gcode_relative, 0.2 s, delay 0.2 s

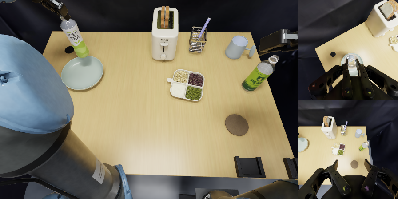R 379 -310 422, 48 -1 -88, 0 -100 1, 87. L 666 351 308, 30 -18 -94, -50 -86 0, 27. Camera 74 -8 740, 46 3 -89, 3 -100 -2

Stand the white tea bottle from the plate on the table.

T2 G91 G1 X-3.2 Y0.8 Z-3.2 A0.0 B0.0 C0.0 S0.0
